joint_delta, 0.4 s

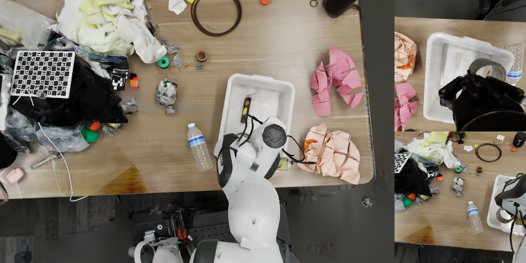R joints 9 20 -25 -140 20 157 -33, 456 -151 117, -1 0 -100, 0 100 0, 8. Camera 404 61 1352, 10 -1 -100, -9 -100 0

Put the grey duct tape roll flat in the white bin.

R433599580545574559441492
